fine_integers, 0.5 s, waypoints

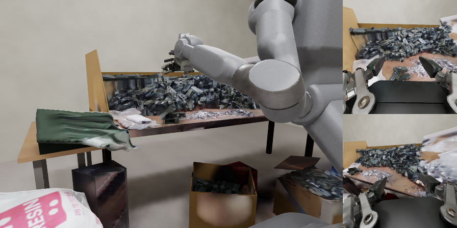R 295 -455 261, 90 36 -26, 37 -93 2, 88. L 419 333 254, 93 -25 -27, -26 -97 1, 88. Camera -499 775 262, 89 -41 -20, -42 -91 0
29518,-45512,26128,-22906,-4620,-17593,8820,41897,33308,25371,23534,-2975,17900,8820

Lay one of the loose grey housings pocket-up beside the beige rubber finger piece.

29518,-45512,26128,-22906,-4620,-17593,8820,44743,33096,23277,25158,-6661,14824,8820
